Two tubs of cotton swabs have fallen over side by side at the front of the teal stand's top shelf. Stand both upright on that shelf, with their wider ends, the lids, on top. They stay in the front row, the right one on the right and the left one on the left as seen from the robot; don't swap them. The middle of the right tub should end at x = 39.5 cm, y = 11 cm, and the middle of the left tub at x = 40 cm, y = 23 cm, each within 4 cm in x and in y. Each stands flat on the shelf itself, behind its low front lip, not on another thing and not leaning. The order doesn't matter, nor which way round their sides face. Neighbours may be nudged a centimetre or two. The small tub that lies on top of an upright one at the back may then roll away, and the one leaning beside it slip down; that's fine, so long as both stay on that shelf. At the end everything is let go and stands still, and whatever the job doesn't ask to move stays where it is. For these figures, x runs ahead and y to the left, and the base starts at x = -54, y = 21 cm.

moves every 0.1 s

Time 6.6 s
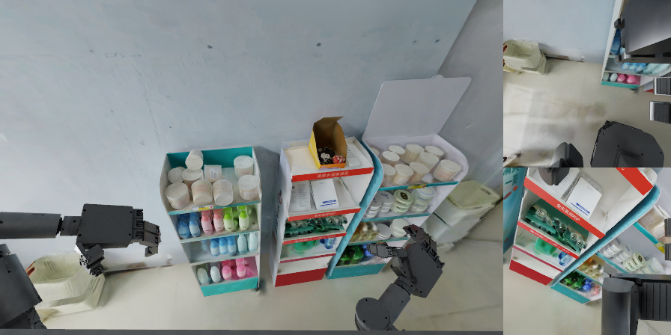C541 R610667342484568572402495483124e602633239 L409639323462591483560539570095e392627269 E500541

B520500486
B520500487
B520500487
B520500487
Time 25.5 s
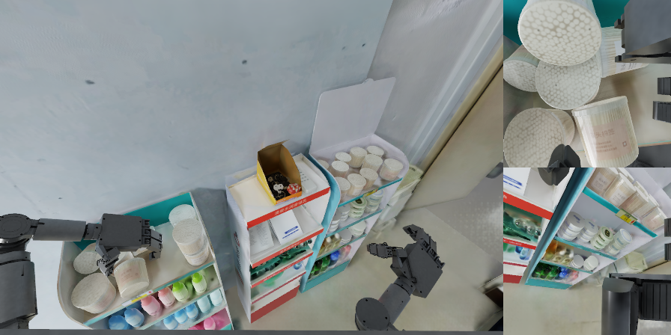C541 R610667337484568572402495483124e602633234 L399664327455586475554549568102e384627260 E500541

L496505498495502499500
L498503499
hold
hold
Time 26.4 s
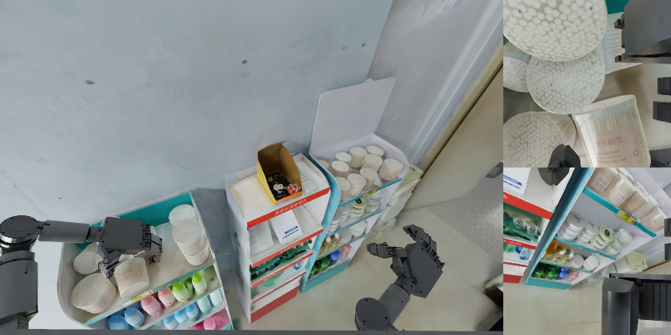C541 R610667337484568572402495483124e602633234 L398670328455585473555550566102e383627260 E500541

L499515500
L500514500
L500513499
L500512499
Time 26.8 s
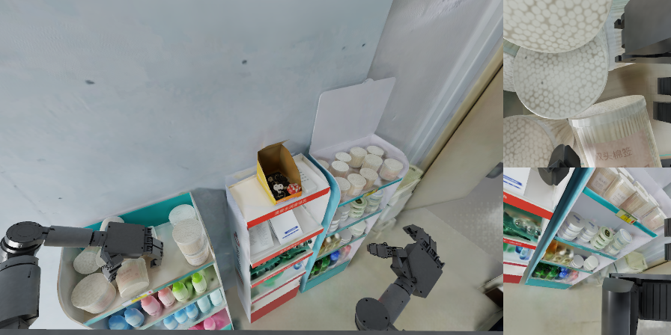C541 R610667337484568572402495483124e602633234 L397676328454585473555551566102e383627259 E500541

L499508499
L498505499
L498502499500501500491
L499500499500501500490
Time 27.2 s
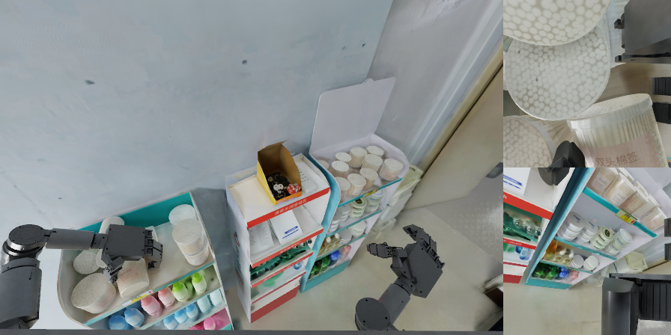C541 R610667337484568572402495483124e602633234 L397678327454585473555551566090e383628259 E500541

L499500500500500500493
L500500500500500500491
L500499499500500500494
L500499499500500500491
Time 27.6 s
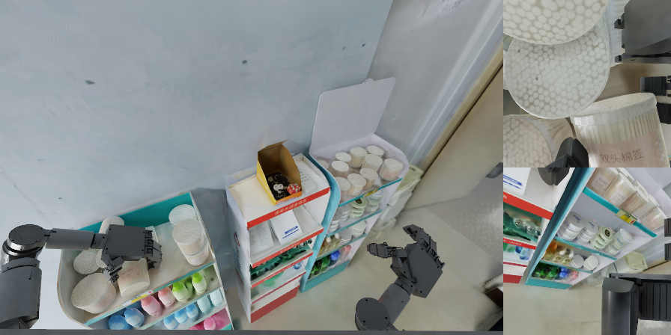C541 R610667337484568572402495483124e602633234 L397678327455585473555551566078e383628258 E500541

L500499499500500500493
L500499499500500500494
L502495499503500502494
L505491500505500503504
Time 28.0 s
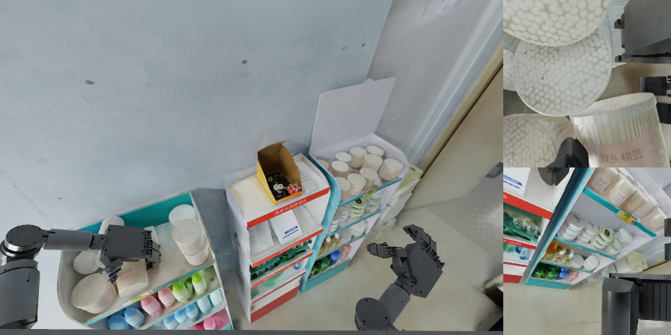C541 R610667337484568572402495483124e602633234 L397677326452584476555551567078e383628256 E500541

L508488498507500505500
L509485497510500507500
L510484496512500508500
L511483495514500509500
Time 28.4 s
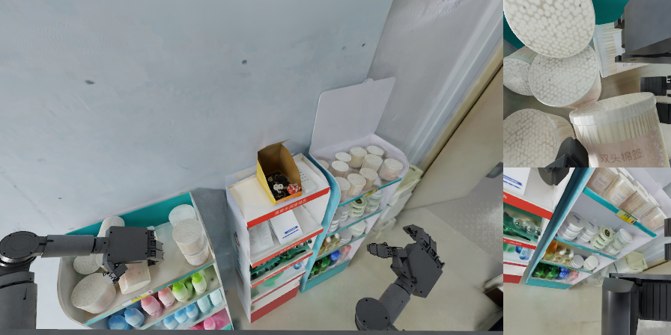C541 R610667337484568572402495483124e602633234 L401670326443582490550544574078e388631247 E500541

L511483494514499510500
L511484494514499510500
L509486495514499510500
L508488495514499510500
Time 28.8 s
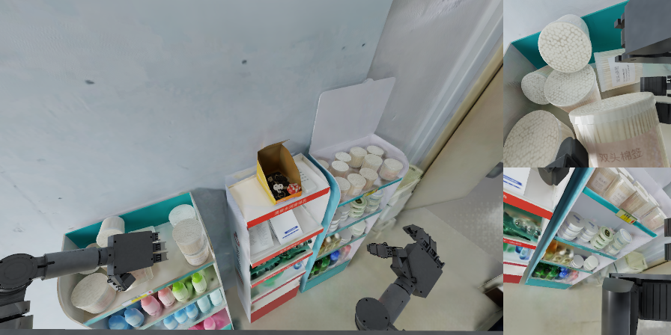C541 R610667337484568572402495483124e602633234 L405663324432573506543534584078e394633233 E500541

L507492496514498510500
L506494496513497510500
L505494496513497511500
L505494496513497511500
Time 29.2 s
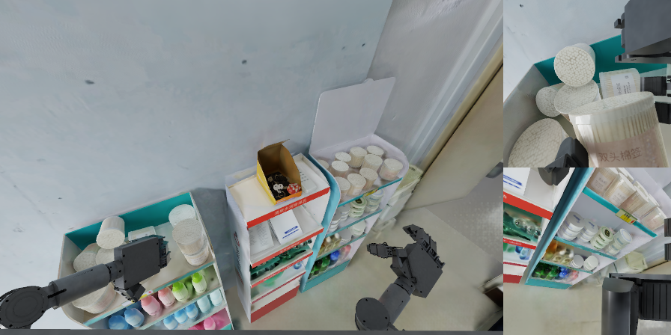C541 R610667337484568572402495483124e602633234 L408660323421559517536522591078e400630217 E500541

L506494496513497511500
L506494496514497511500
L505496497514497510500
L504497496513497510500e509483470
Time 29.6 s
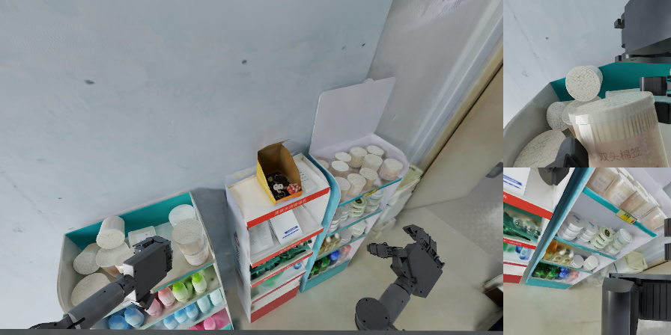C541 R610667337484568572402495483124e602633234 L410657322412541525530507595078e404624202 E500541

L503500497513497511500e501486477
L502505498513497510500
L500507499514498511500
L500507499514498511500
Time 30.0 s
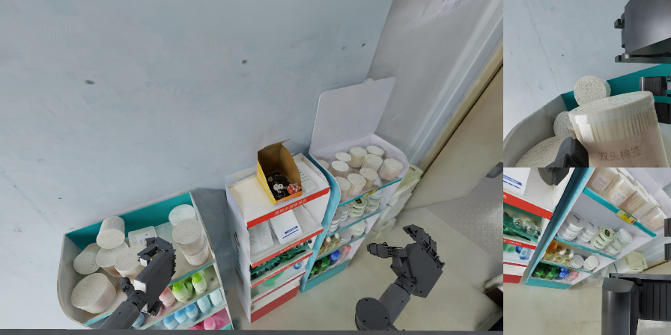C541 R610667337484568572402495483124e602633234 L411660321406522527526493596078e401621197 E500541

L500508498513498510500
L499508500512498510500
L498512501509498507500
L498515502506499504500
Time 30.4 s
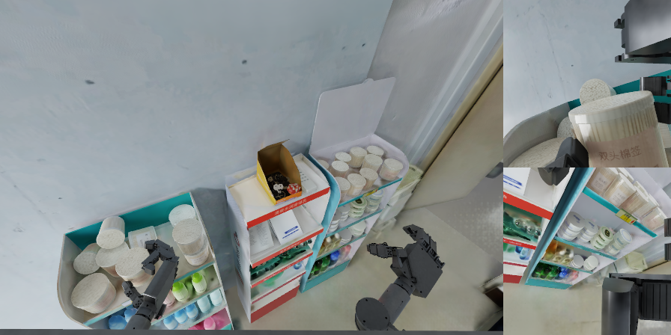C541 R610667337484568572402495483124e602633234 L410665320404507526524481595078e395624201 E500541

L497516501503500502500
L497516501
L497511501
L498507501
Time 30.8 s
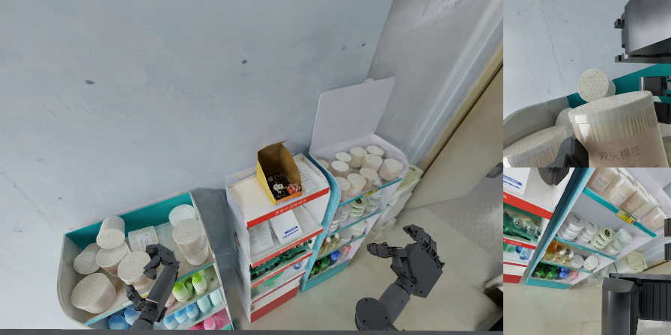C541 R610667337484568572402495483124e602633234 L409671320404505526525480595078e392625205 E500541

L499503501
hold
hold
hold
L500501500
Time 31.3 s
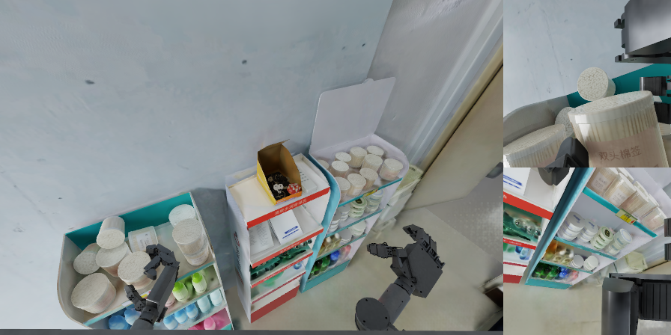C541 R610667337484568572402495483124e602633234 L409672321404505526525480595078e392625205 E500541

L499502500
hold
L499502499500500499500
L498502499
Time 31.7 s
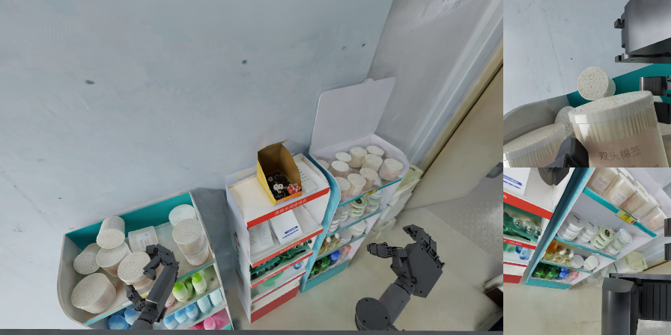C541 R610667337484568572402495483124e602633234 L408672321404506526525480595078e391625206 E500541

L498502500
L499502500500499499500
L499502500
L499502500
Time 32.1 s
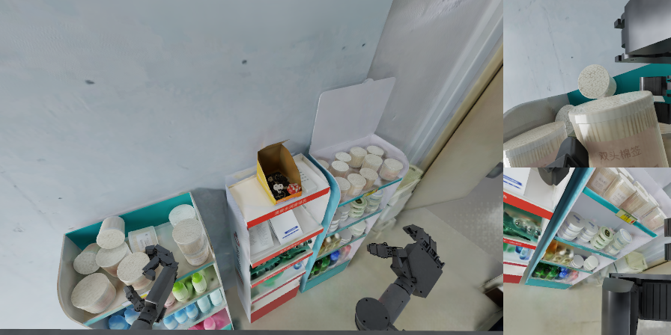C541 R610667337484568572402495483124e602633234 L408673321404506526524480595078e391626206 E500541

L498502500
L498502500501500499500
L499502500
L499502500
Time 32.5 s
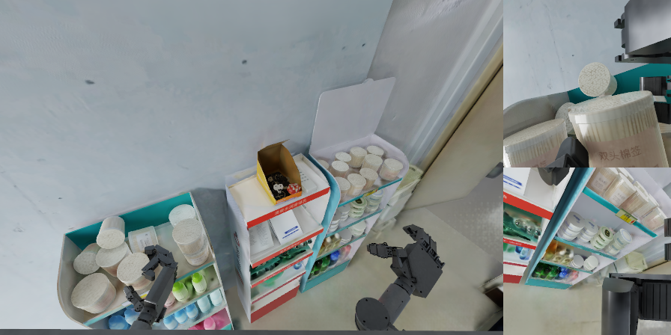C541 R610667337484568572402495483124e602633234 L407674321404507526523479595078e390626207 E500541

L498502500
L498502500500500499500
L499502500
L499502500
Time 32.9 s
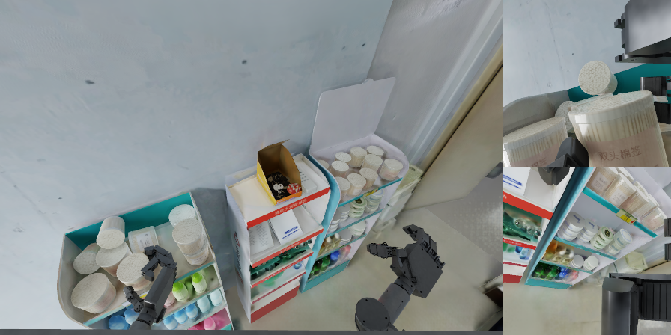C541 R610667337484568572402495483124e602633234 L407674321404508526523478595078e389626207 E500541

L498502499
L499502499500500499500
L499502500
L500503500
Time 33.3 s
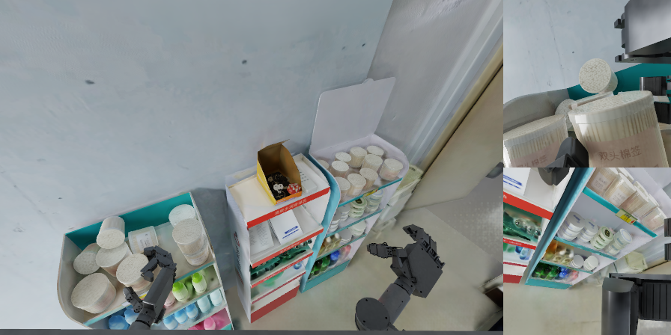C541 R610667337484568572402495483124e602633234 L406675320404509526523478595078e388626207 E500541

L500503500
L500502500
L500502500
L500503500
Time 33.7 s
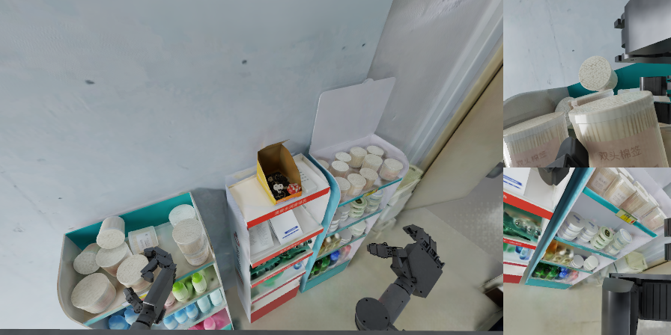C541 R610667337484568572402495483124e602633234 L406676320404509525523478595078e388626208 E500541

L500503500
L500502500
L500502500
L500503500
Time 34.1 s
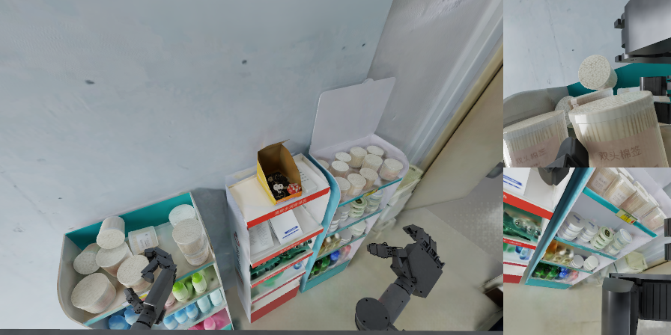C541 R610667337484568572402495483124e602633234 L406677320404509526523478595078e388626208 E500541

L500503500
L500503500
L500500500
L500500500
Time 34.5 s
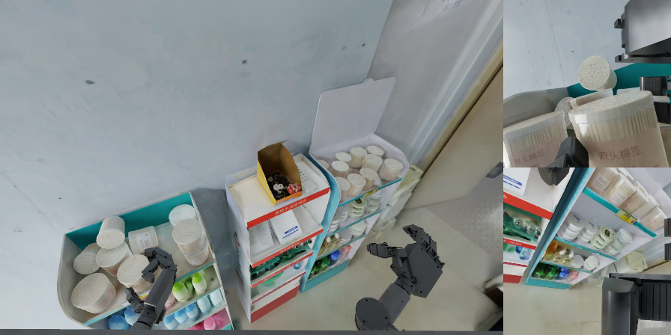C541 R610667337484568572402495483124e602633234 L406677321404507526524478595078e388626209 E500541

hold
hold
L501501502500500500514
L502500504500500500505
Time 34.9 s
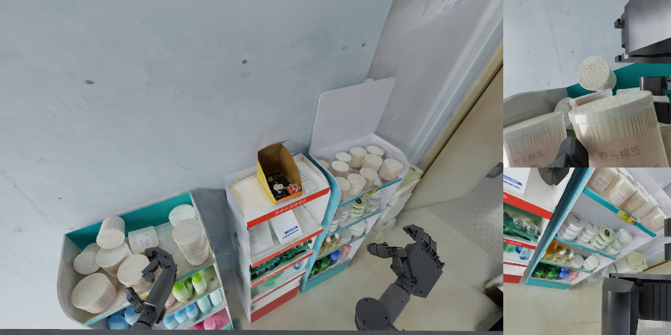C541 R610667337484568572402495483124e602633234 L406677321404507526524478594078e388627209 E500541

L502500505500500500515
L502500505500500500513
L502500504500500500515
L502500503500500500511
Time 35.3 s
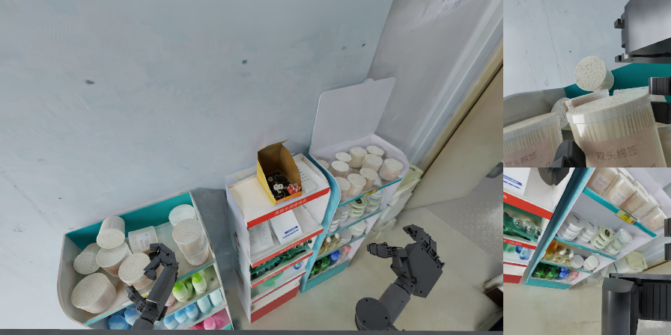C541 R610667337484568572402495483124e602633234 L407677323404507526524478595088e389627210 E500541

L501500501500500500518
L500499500500500500514
L507487496500500499507
L515475493500499497500
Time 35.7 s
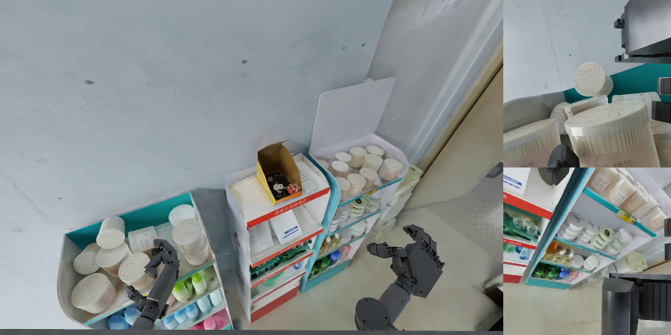C541 R610667337484568572402495483124e602633234 L409673323404508526524477594103e390626208 E500541

L513472492499498491500
L507473493499497487500
L503473493500497485500
L502473494500497483500
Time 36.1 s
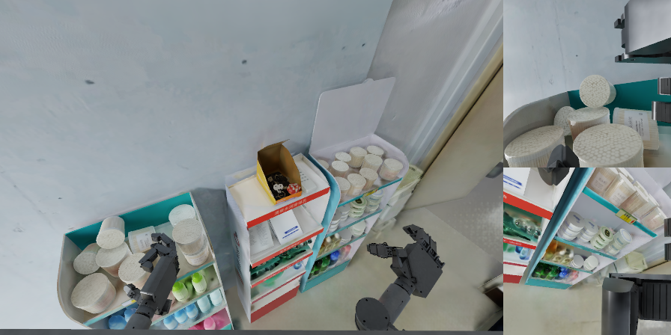C541 R610667337484568572402495483124e602633234 L413661320406526523516474595103e394623200 E500541

L501473495500496482500
L502473494500496482500
L504475496499496482500
L506477499499497483500
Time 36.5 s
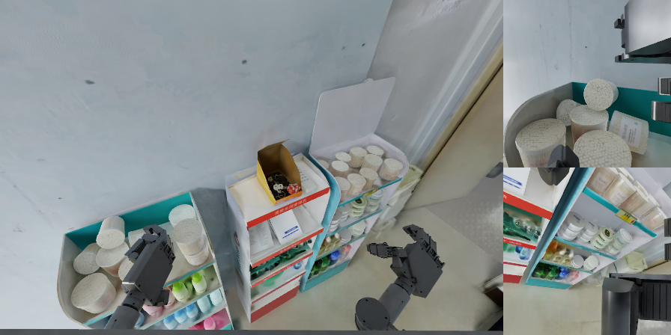C541 R610667337484568572402495483124e602633234 L414649318415550517503472596103e399620195 E500541

L513482507500496483507
L519487513500496482507
L524490518500496482510
L526491521500497483507
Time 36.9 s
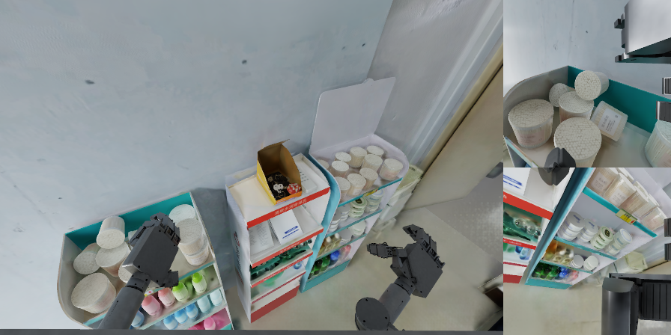C541 R610667337484568572402495483124e602633234 L422644324430570512490473596113e411619197 E500541

L527493522500497486505
L528494523500497488500
L529494525500498490500
L530494526500498492500
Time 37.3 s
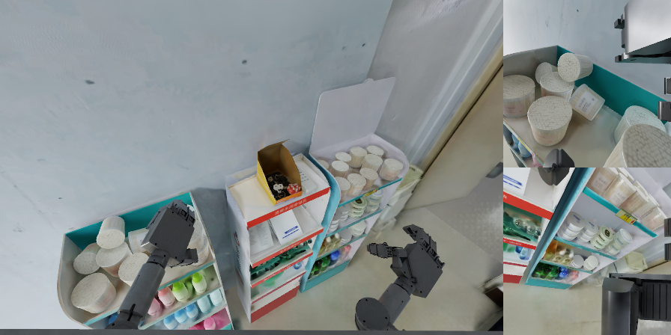C541 R610667337484568572402495483124e602633234 L432642332441581510483476596116e424619205 E500541

L527495523500498493500
L523495520501499494500
L516497514501499496500
L510498509500499497500
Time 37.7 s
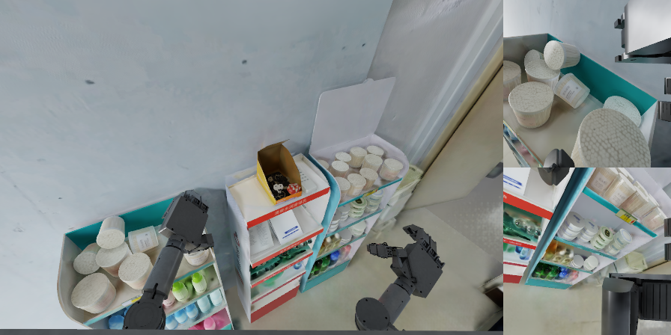C541 R610667337484568572402495483124e602633234 L443641341448585509479477595116e431618213 E500541

L505499504
L502499501
hold
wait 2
L499511501
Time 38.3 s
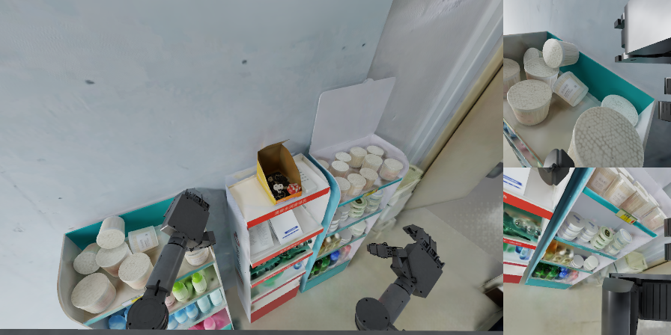C541 R610667337484568572402495483124e602633234 L444641341450586509479478595116e432618215 E500541

L498521501
L498521501
L498518501
L499515500
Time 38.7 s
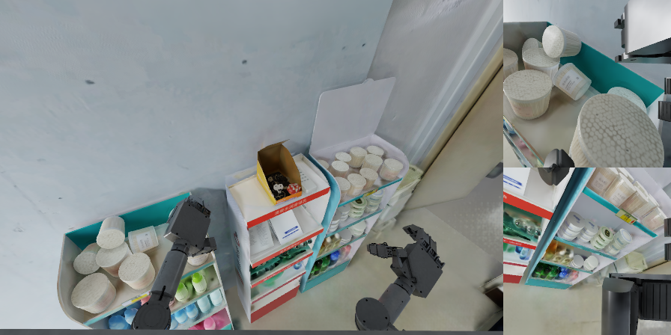C541 R610667337484568572402495483124e602633234 L443650342450586508478478595116e425623217 E500541

L500513500
L500507499500501500487
L500502499500501500487
L500501498500500500486
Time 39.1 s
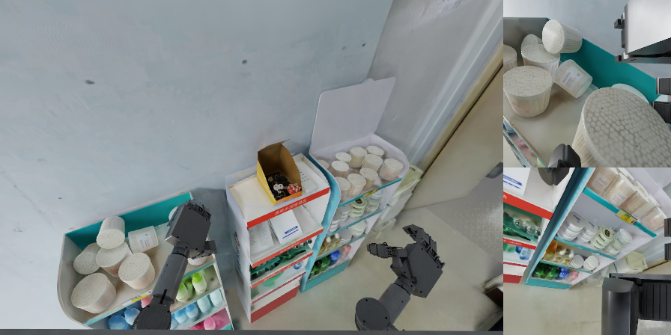C541 R610667337484568572402495483124e602633234 L443652341449586509479478595098e422624218 E500541

L500500497500500500489
L500500497500500500483
L500500498500500500487
L500500498500500500487
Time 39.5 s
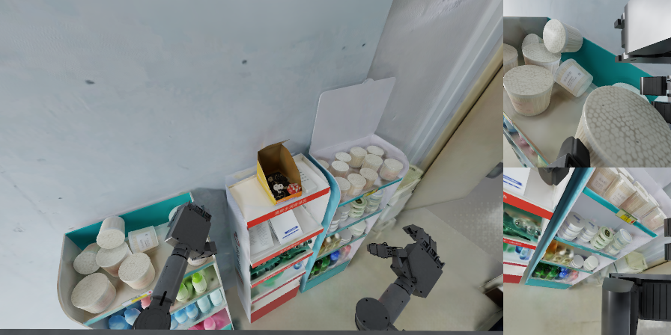C541 R610667337484568572402495483124e602633234 L443652341450586509479478595079e422624217 E500541

L500500498500500500491
L499494499500500500494
L499487501500500500494
L489489497500500500494
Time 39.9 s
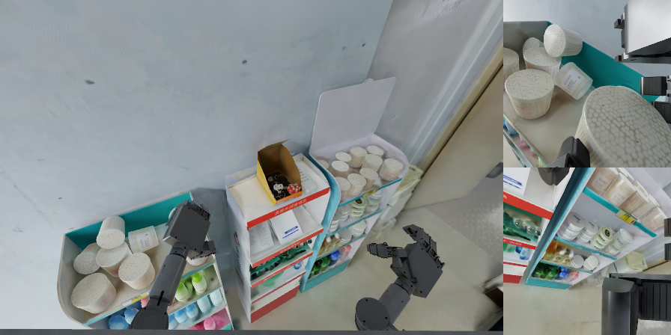C541 R610667337484568572402495483124e602633234 L442649340450586509479478595078e422623215 E500541

L480494492500500500504
L470499487
L465501485
L467505485
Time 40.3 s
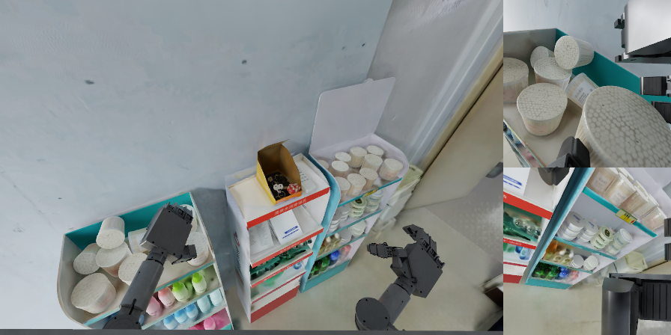C541 R610667337484568572402495483124e602633234 L430648335450586509479477595078e416624209 E500541

L471507487
L483516492
L493523497
L498522500
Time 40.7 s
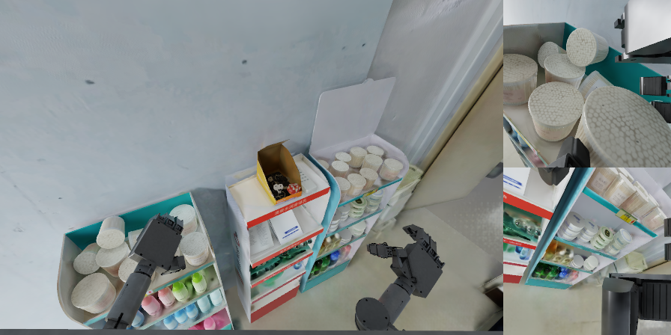C541 R610667337484568572402495483124e602633234 L423656332450586508479479595078e404626208 E500541

L499518501
L500517500
L500516500
L499514501
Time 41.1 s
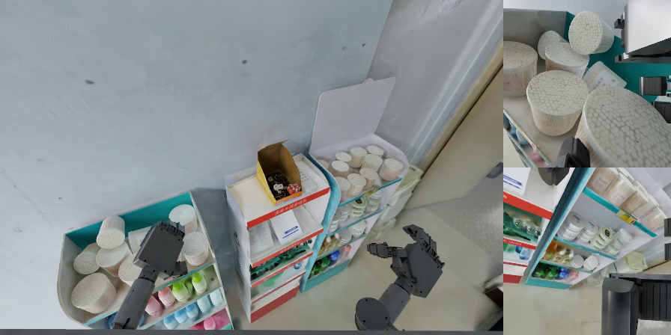C541 R610667337484568572402495483124e602633234 L423664332450586508479479595078e397628211 E500541

L499512501
L500508500
L500505500
L500502500
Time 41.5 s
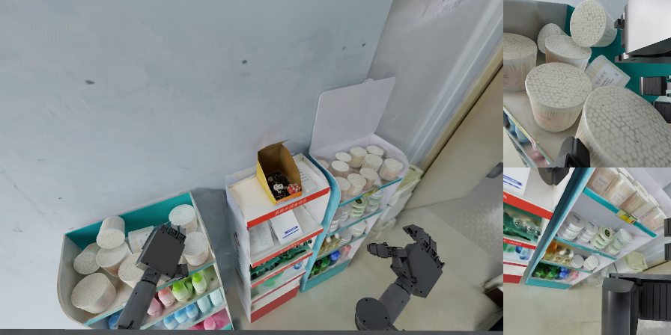C541 R610667337484568572402495483124e602633234 L423667332450586508479479595078e395628213 E500541

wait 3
L500501500
L499502500
L499502501
L499502501
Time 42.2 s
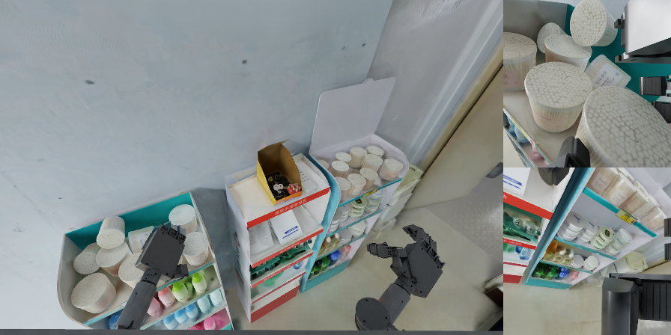C541 R610667337484568572402495483124e602633234 L423668332450586508479479595078e394628214 E500541

L499502501500499499500
L499503500
L500502500
L500502500
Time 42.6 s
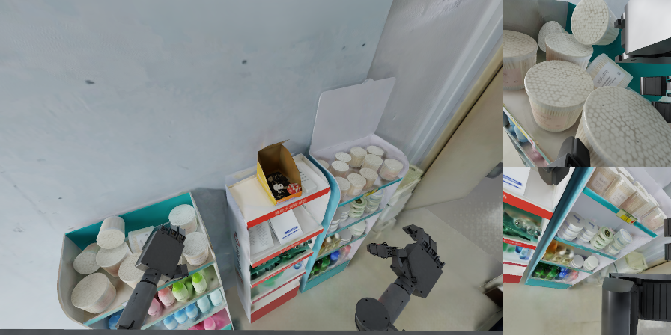C541 R610667337484568572402495483124e602633234 L423669332450587508478479595078e394628214 E500541

L499502501
L499502501
L500502500
L500502500
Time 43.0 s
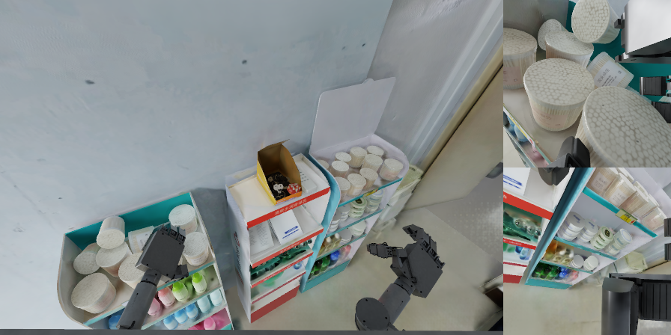C541 R610667337484568572402495483124e602633234 L423669332451587508478479595078e394628215 E500541

L500502500
L500502500
L500503500
L500503500
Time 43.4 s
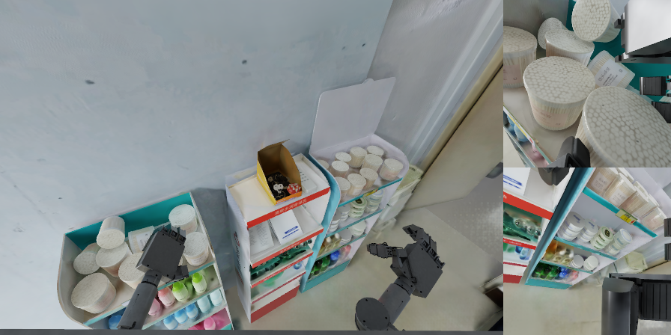C541 R610667337484568572402495483124e602633234 L423671332450587508478479595078e393629215 E500541

L500502500
L500502500
L500502500
L500502500
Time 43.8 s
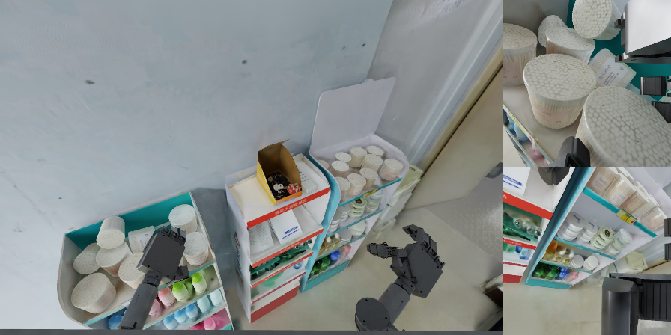C541 R610667337484568572402495483124e602633234 L423671332451587508478479595078e393629216 E500541

L500503500
L500503500
L500502500
L500502500
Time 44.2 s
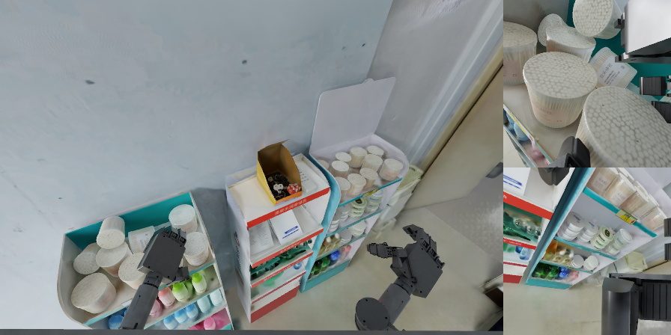C541 R610667337484568572402495483124e602633234 L423672332450586508478479595078e392629216 E500541

L500502500
L500502501
L500502500
L500502500
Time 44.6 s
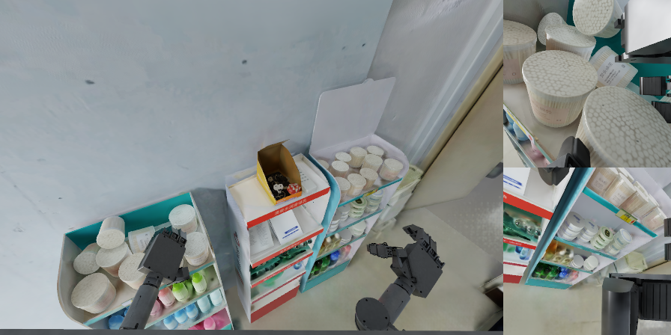C541 R610667337484568572402495483124e602633234 L423673332450586508478478595078e392629217 E500541

L500503500
L500500500
L500500500
hold
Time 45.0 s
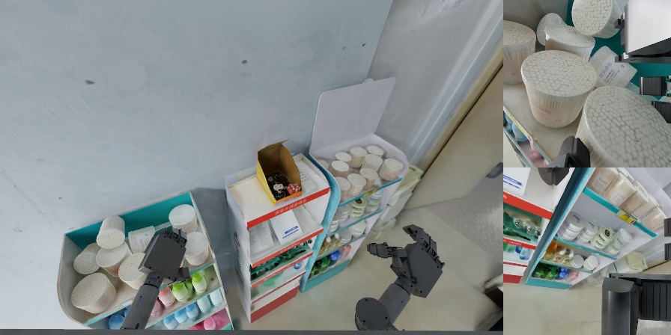C541 R610667337484568572402495483124e602633234 L423673332450586509478478595078e392629217 E500541

hold
hold
hold
L500500502500500500514
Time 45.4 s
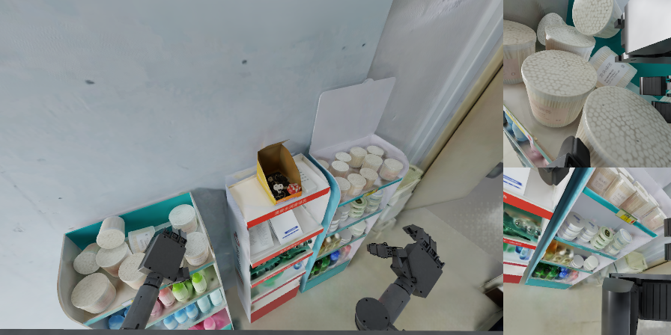C541 R610667337484568572402495483124e602633234 L423673332450586509478478595078e392629217 E500541

L501500504500500500506
L501500505500500500518
L501500506500500500513
L501500505500500500516
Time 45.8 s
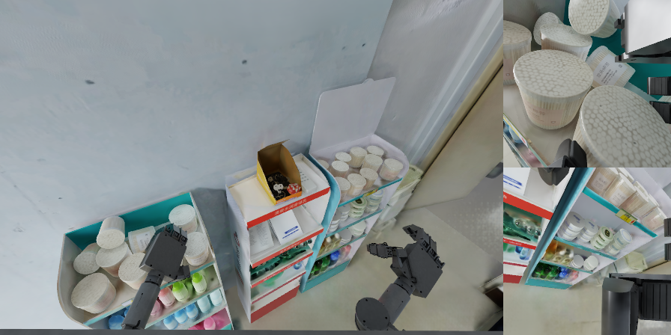C541 R610667337484568572402495483124e602633234 L423674334449586509479478595086e392629218 E500541

L500500503500500500512
L500499501500500500520
L500498501500500500516
L500487500500500500507
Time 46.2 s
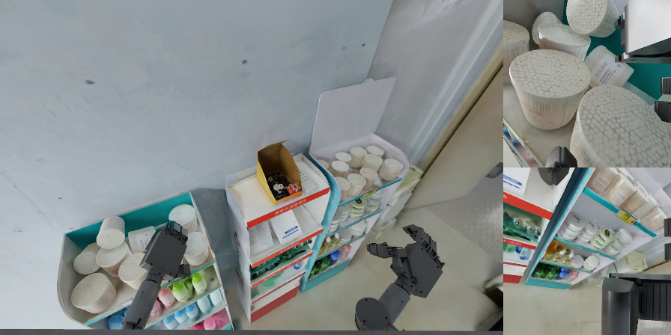C541 R610667337484568572402495483124e602633234 L423672335449586509479478595108e393629218 E500541

L500475500
L501470499
L501469497
L500467494
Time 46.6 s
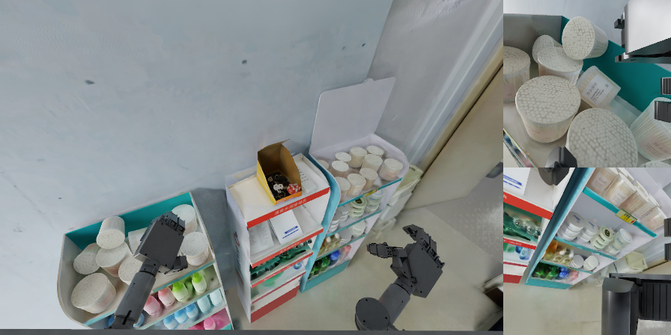C541 R610667337484568572402495483124e602633234 L423659335449586509479477595109e401627212 E500541

L499464492
L499467492
L499471492
L500479493
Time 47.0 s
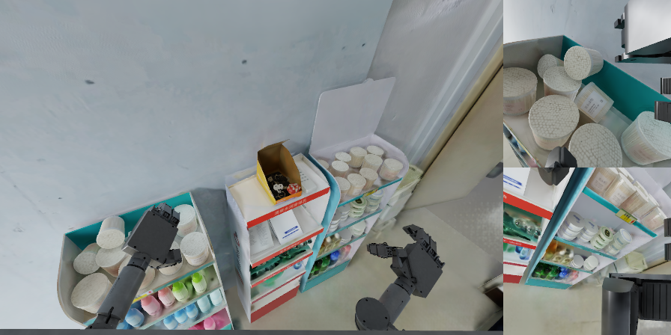C541 R610667337484568572402495483124e602633234 L423645332450586509479477595109e414623204 E500541

L500487495
L500494498
hold
hold
